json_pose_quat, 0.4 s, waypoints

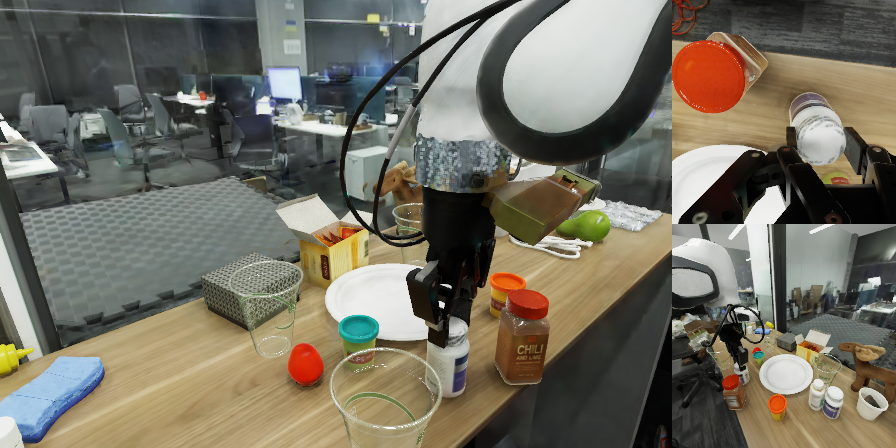R 481 58 82, -1 0 -100, 4 100 0, 39. Camera 298 433 368, 64 -68 -37, -74 -67 -4
{"arm": {"position": [0.481, 0.058, 0.082], "rotation": [0.003, -0.018, -1.000, 0.001], "gripper": 0.039}}

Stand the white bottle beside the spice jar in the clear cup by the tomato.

{"arm": {"position": [0.480, 0.059, 0.108], "gripper": 0.000}}
